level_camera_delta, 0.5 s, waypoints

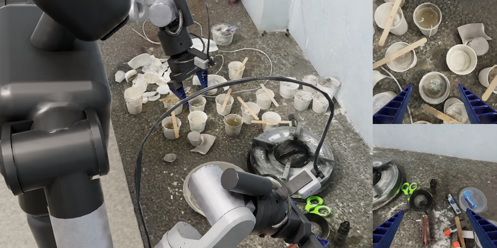R 251 799 538, 72 60 35, 45 -1 -89, 103. L 31 914 1063, 37 86 -34, -69 1 -73, 80. Camera 979, 0 70 72, 100 0 0

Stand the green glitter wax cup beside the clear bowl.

R500500500500500500500 L500518500500500501462
